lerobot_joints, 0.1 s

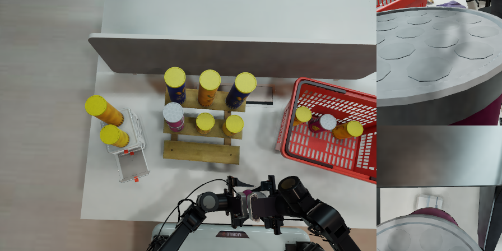R joints 41 93 107 -83 -24 -49, 218 -29 282, -5 51 -86, 100 7 -1, 67. L joints -40 76 40 24 44 11, 219 -32 236, 8 -99 -14, -100 -9 1, 87. Camera 315 193 1079, 19 1 -98, 4 -100 -1
{"right_j1.pos": 40.8, "right_j2.pos": 93.4, "right_j3.pos": 107.3, "right_j4.pos": -83.3, "right_j5.pos": -24.1, "right_j6.pos": -49.4, "right_grip.pos": 76, "left_j1.pos": -40.4, "left_j2.pos": 75.7, "left_j3.pos": 39.9, "left_j4.pos": 23.8, "left_j5.pos": 44.1, "left_j6.pos": 10.5, "left_grip.pos": 99}

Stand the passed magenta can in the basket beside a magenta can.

{"right_j1.pos": 37.7, "right_j2.pos": 92.5, "right_j3.pos": 109.0, "right_j4.pos": -86.6, "right_j5.pos": -24.4, "right_j6.pos": -50.6, "right_grip.pos": 29, "left_j1.pos": -38.1, "left_j2.pos": 72.9, "left_j3.pos": 38.7, "left_j4.pos": 21.6, "left_j5.pos": 46.4, "left_j6.pos": 11.3, "left_grip.pos": 100}
